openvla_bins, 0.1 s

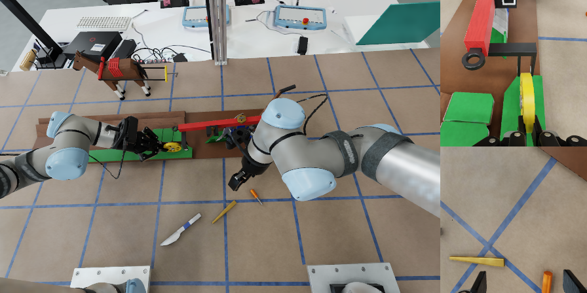R 77 116 613, -16 59 79, 75 -45 48, 80. L -211 7 699, 74 21 64, 9 91 -41, 10. Camera 696, -5 -41 -91

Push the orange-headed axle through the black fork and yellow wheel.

132 130 130 129 138 125 229 128 128 128 128 128 128 1
